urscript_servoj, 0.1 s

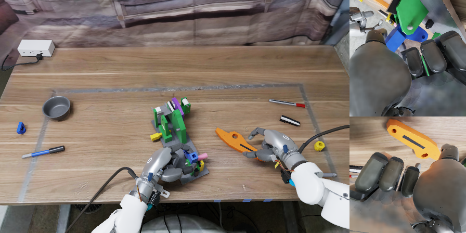R joints -72 -78 -24 -127 12 -26 -20, 470 -235 62, 22 47 -86, -89 45 1, 54, tips -49 -130 237, -46 -196 238, -14 -141 137, 7 -140 130, 21 -146 122. L joints 73 25 29 -103 23 -11 15, 419 -38 81, 15 -88 -46, 98 18 -2, 30, tips -60 150 219, -60 189 219, -25 149 131, -6 151 126, 10 156 118. Camera 37 28 877, 57 -1 -82, -3 -100 0
servoj([-1.2560, -1.3646, -0.4148, -2.2219, 0.2167, -0.4540, -0.3555]) # right
rq_move(109) # right
set_thumb([-0.049, -0.130, 0.237]) # right
set_index([-0.046, -0.196, 0.238]) # right
set_middle([-0.014, -0.141, 0.137]) # right
set_ring([0.007, -0.140, 0.130]) # right
set_little([0.021, -0.146, 0.122]) # right
servoj([1.2752, 0.4430, 0.5075, -1.7939, 0.3960, -0.1904, 0.2654]) # left
rq_move(175) # left
set_thumb([-0.060, 0.150, 0.219]) # left
set_index([-0.060, 0.189, 0.219]) # left
set_middle([-0.025, 0.149, 0.131]) # left
set_ring([-0.006, 0.151, 0.126]) # left
set_little([0.010, 0.156, 0.118]) # left

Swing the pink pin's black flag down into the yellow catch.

servoj([-1.2674, -1.3281, -0.3984, -2.2437, 0.2235, -0.5346, -0.3833]) # right
rq_move(103) # right
servoj([1.2886, 0.4492, 0.4907, -1.8397, 0.3910, -0.1613, 0.2541]) # left
rq_move(168) # left
set_thumb([-0.060, 0.151, 0.219]) # left
set_index([-0.059, 0.188, 0.219]) # left
